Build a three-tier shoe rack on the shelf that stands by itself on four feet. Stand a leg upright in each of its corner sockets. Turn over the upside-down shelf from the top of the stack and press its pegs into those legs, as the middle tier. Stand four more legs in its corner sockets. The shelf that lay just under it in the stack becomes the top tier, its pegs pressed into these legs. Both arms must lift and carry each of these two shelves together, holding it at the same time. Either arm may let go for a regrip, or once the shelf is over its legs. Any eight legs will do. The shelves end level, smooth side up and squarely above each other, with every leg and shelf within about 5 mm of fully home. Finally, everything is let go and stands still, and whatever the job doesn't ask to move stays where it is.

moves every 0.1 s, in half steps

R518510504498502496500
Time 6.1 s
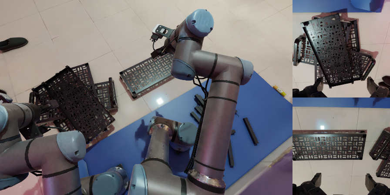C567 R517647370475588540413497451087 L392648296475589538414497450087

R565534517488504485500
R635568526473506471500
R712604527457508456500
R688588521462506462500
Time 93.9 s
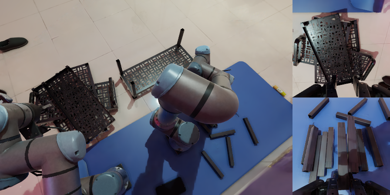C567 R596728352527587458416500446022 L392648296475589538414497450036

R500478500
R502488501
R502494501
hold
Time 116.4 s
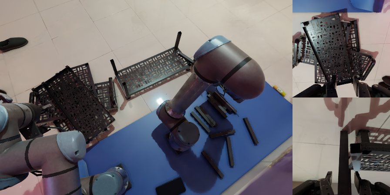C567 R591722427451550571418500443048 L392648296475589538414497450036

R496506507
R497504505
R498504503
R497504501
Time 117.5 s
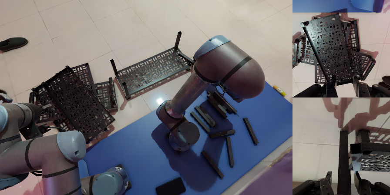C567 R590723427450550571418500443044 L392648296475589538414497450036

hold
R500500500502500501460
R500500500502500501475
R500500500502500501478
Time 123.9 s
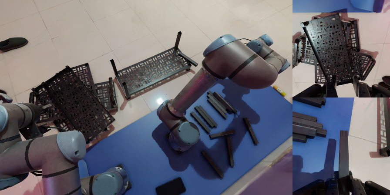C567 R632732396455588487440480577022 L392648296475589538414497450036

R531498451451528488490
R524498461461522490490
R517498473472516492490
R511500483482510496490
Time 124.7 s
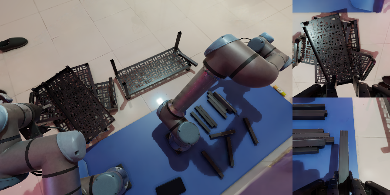C567 R636731389457587475449500586022 L392648296475589538414497450036

hold
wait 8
R500534500
R500602500499502502490
R500634500
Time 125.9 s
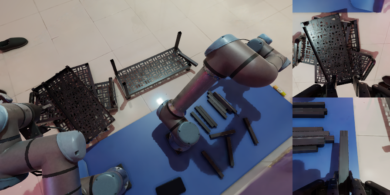C567 R636733389458587474448500586022 L392648296475589538414497450036

R500620500
R498586499
R498548499
R500524500
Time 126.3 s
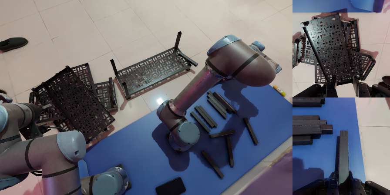C567 R636747390457586474449500586022 L392648296475589538414497450036

R501510498
R501506498
R501502498
hold
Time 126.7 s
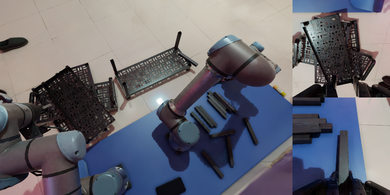C567 R636749389457586474449500586022 L392648296475589538414497450036

hold
hold
R502498501500500500524
R500498500500500500524
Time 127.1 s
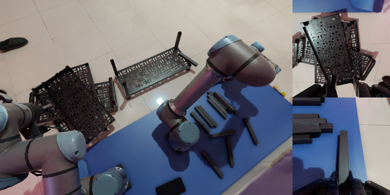C567 R636749389457586474449500586022 L392648296475589538414497450036

R499498502500500500524
R499498502500500500524
R501498503500500500523
R502498501500500500508
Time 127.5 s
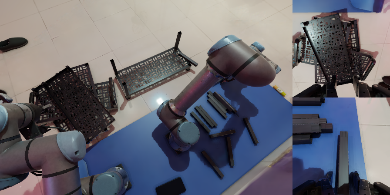C567 R636748389457586474449500586045 L392648296475589538414497450036

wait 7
R500490500
R500478500
R500472500
R500460500
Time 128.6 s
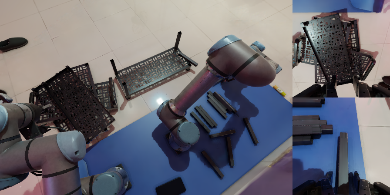C567 R636747389456586474449500586045 L392648296475589538414497450036

R500454500
R500452500
R500448500
R502448501
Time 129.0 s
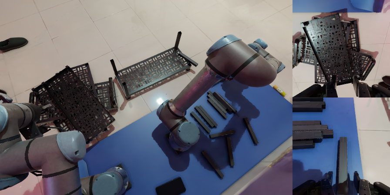C567 R636742389456586474449500586045 L392648296475589538414497450036

R502446501
R502450501
R502462501
R500474500
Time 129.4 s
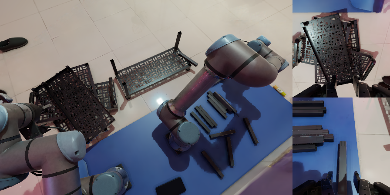C567 R636736389456586474449500586045 L392648296475589538414497450036

R500484500
R500490500
R500494500
R502496501
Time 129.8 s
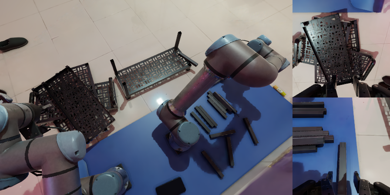C567 R636735389456586474449500586045 L392648296475589538414497450036

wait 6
R496500502
R491500506499506497500
R483498515500516493500
R472496525499526490500
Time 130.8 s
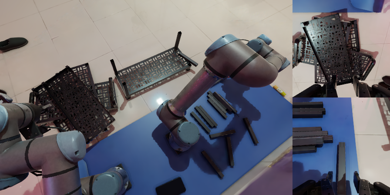C567 R636734390457587475451501587045 L392648296475589538414497450036

R460492534501538487500
R449490544502548485500
R439486552502556485500
R429482557502564485500
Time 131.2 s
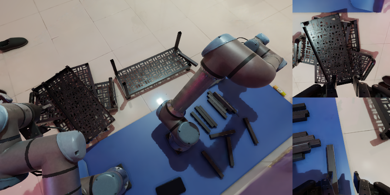C567 R631733394458589482465503594045 L392648296475589538414497450036

R421478562502572485500
R412474565503578488500
R406470566506582490500
R402466566506584494500
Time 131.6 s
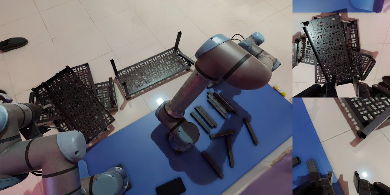C567 R620730403461592498499502600045 L392648296475589538414497450036

R399464564508582498500
R396460560508582503500
R395458555509578508500
R397458548510574511500
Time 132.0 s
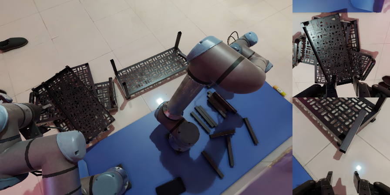C567 R609725410463592514533499594045 L392648296475589538414497450036

R401458542509570513500
R407460536509562515500
R415464530507554516500
R427468523507546516500
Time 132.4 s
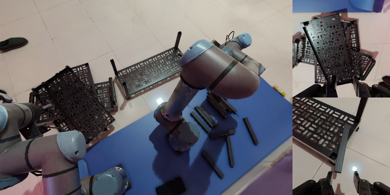C567 R599721414464590526555498584045 L392648296475589538414497450036

R440474517506536513500
R455480512504526509500
R470488507503516507500
R481494504501510506500
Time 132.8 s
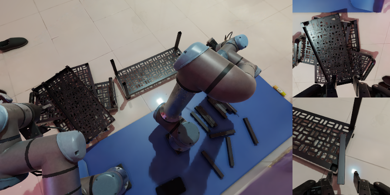C567 R592718416464587533567499574045 L392648296475589538414497450036

R489498503501506503500
R494500501
hold
hold
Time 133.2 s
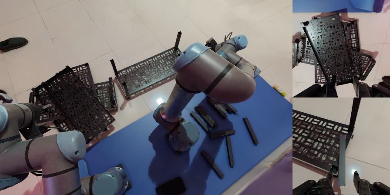C567 R591717417464587534568500573045 L392648296475589538414497450036

hold
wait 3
R492522509
R475570529
R454616544
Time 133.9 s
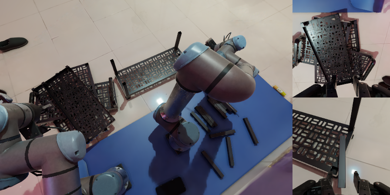C567 R590720418464587534568500573045 L392648296475589538414497450036

R448628545
R457604535
R470570521
R484540511
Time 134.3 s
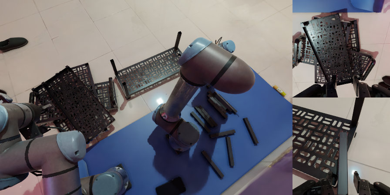C567 R584733422464587534568500573045 L392648296475589538414497450036

R492520505
R496508502
hold
R503496499
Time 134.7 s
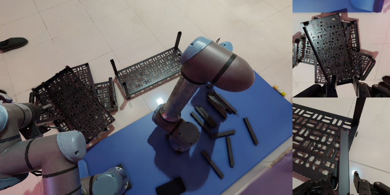C567 R583735423464587534568500573045 L392648296475589538414497450036

R504494498
R504494498
R504492498
R504492500
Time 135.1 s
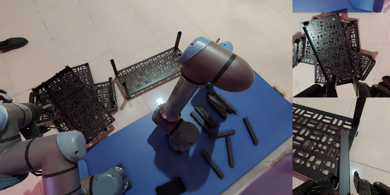C567 R583735423463587534568500573045 L392648296475589538414497450036

R504494500
hold
hold
hold
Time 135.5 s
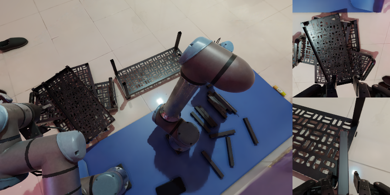C567 R584734423464587534568500573045 L392648296475589538414497450036

hold
R497502501500500500460
R497502501500500500460
R497502501500500500460
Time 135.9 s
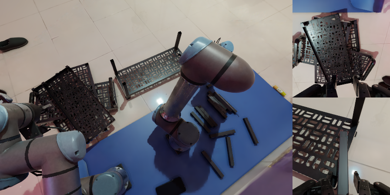C567 R584734423464587534568500573041 L392648296475589538414497450036

hold
R498504499499500502463
R498504499499500502478
R498502499499500502478
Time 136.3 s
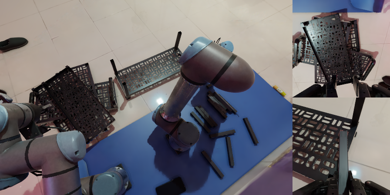C567 R584734423464587534568500573021 L392648296475589538414497450036

R498502499499500502478
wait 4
R501490498
R501478498
R504466498
R508456498
R512450500
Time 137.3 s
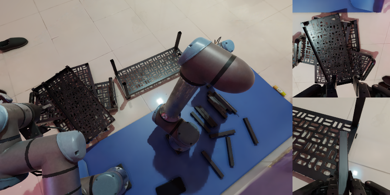C567 R583732423463586534568501573021 L392648296475589538414497450036

R516448501
R516448501
R516450501
R520452498
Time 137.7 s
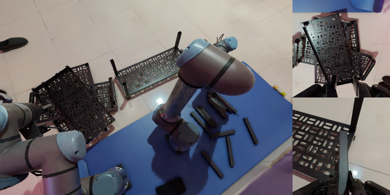C567 R585727423463586534568501573021 L392648296475589538414497450036

R523452498
R525452497
R525452497
R525452497
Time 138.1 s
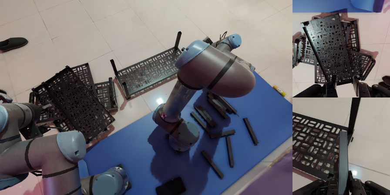C567 R587722423463586534568501573021 L392648296475589538414497450036

R525450497
R527450495
R527450495
R521460497
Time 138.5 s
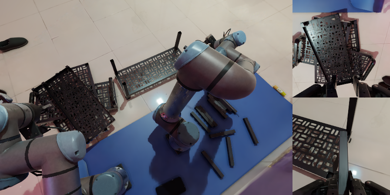C567 R590716422463586534568501573021 L392648296475589538414497450036

R515472498
R511482497
R507488500
R506492499
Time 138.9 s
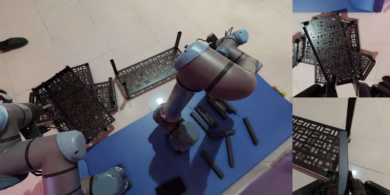C567 R591713422463586534568501573021 L392648296475589538414497450036

R504492500
R504494500
R503496499
hold
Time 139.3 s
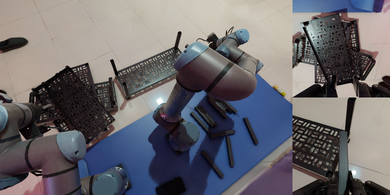C567 R592713422463586534568501573021 L392648296475589538414497450036

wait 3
R500502500501498498490
R499502502504494498490
R499502502509486494490
R500500504514478492490
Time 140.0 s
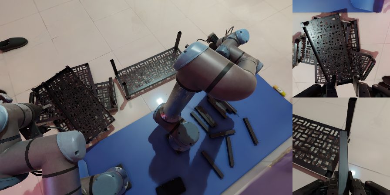C567 R592713422463586534566498575021 L392648296475589538414497450036

R500500504521468489490
R501498506528460485490
R502498508535454482490
R502496508540446478490
